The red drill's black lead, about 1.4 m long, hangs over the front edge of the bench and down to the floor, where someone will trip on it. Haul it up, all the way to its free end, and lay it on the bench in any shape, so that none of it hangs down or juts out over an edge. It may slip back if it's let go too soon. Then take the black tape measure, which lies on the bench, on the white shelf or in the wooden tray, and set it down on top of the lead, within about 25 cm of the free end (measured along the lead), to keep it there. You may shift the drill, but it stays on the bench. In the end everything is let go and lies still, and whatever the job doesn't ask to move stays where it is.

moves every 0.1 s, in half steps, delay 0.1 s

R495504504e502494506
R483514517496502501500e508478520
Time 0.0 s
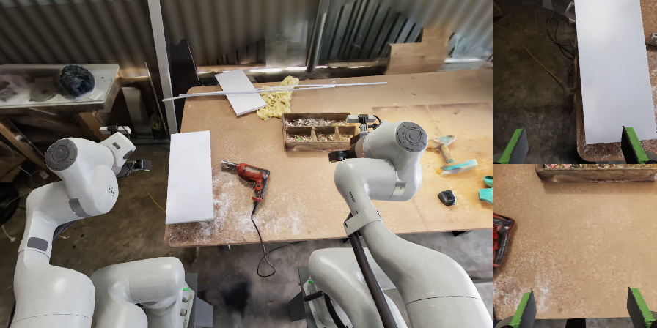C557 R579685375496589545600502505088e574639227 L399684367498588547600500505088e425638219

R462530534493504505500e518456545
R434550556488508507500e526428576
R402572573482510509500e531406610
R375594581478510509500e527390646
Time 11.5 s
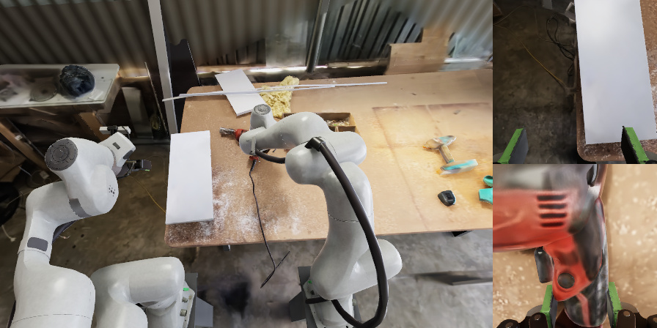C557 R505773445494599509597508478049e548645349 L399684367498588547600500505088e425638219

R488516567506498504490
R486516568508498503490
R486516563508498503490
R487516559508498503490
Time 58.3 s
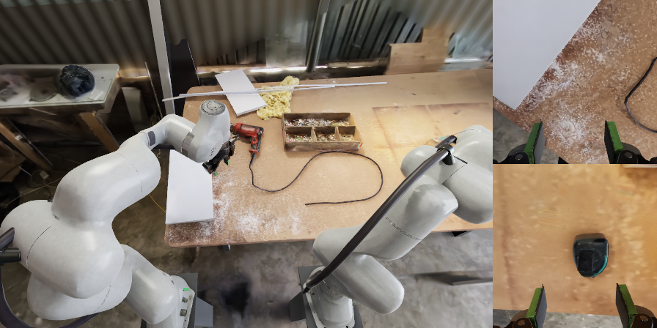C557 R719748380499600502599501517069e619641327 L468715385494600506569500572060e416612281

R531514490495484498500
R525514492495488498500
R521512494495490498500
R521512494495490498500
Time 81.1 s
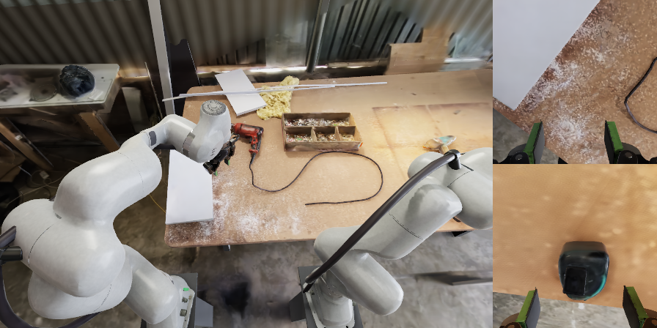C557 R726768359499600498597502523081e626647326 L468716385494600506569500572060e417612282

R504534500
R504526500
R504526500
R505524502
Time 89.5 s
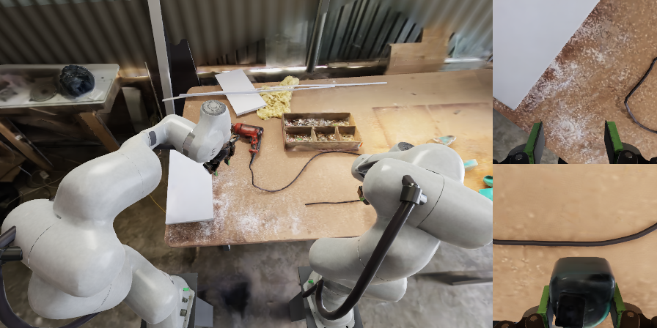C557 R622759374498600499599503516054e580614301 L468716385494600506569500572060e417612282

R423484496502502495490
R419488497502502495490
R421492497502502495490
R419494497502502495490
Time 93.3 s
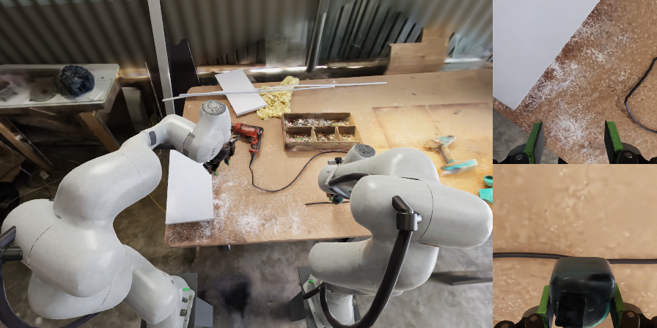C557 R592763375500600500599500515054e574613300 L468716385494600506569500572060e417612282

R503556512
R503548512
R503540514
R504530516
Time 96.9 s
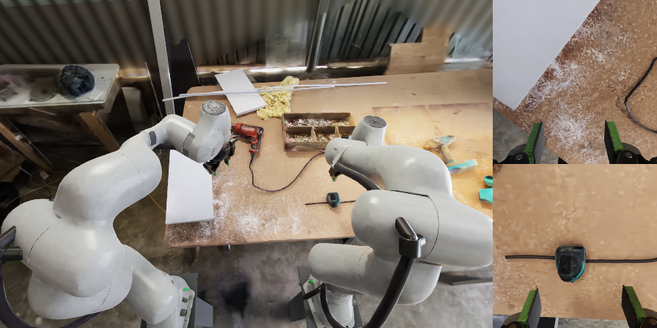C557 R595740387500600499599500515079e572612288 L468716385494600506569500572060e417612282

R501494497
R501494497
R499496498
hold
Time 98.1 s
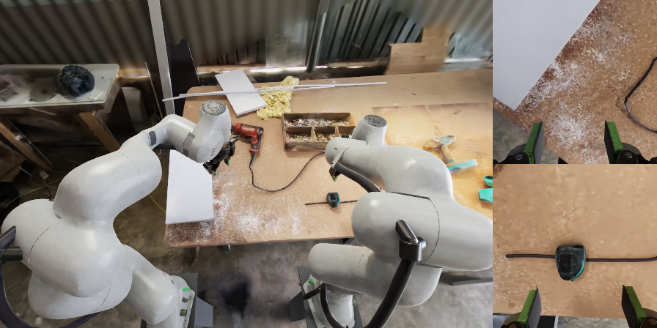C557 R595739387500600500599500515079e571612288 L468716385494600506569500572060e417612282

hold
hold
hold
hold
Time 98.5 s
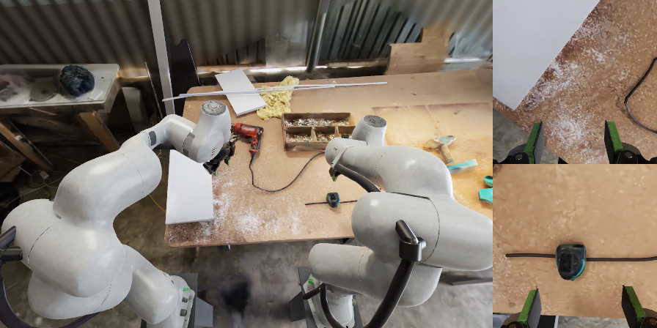C557 R595739386500600499599500515079e571612288 L468716385494600506569500572060e417612282

hold
hold
hold
hold
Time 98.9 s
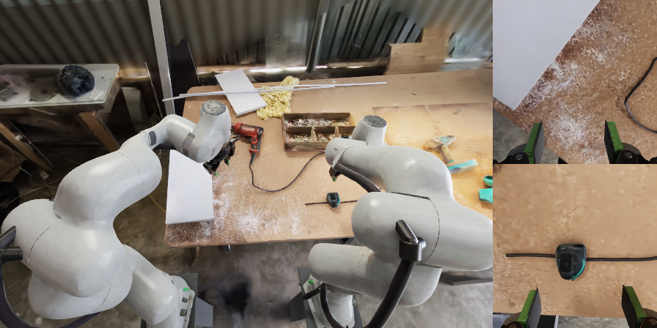C557 R595739386500600499599500515079e571612288 L468716385494600506569500572060e417612282

done
